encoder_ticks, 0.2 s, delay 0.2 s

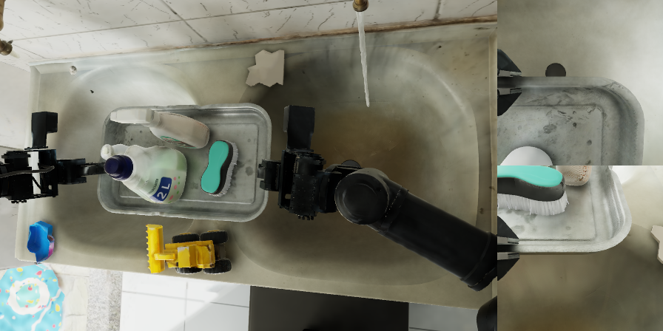R joints -36 -36 61 -107 -130 26 -56, 372 29 273, 17 55 -82, -1 -83 -56, 9. L joints -34 78 -43 -90 106 69 17, 372 446 271, 16 -15 -97, -1 -99 15, 11. Camera 307 -202 1077, 9 32 -94, 4 -95 -32
1633,1640,2741,831,566,2343,1413,9,1662,2936,1563,1022,3257,2838,2246,11

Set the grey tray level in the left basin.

1633,1733,2744,868,598,2322,1380,0,1647,2952,1564,1072,3122,2858,2088,0
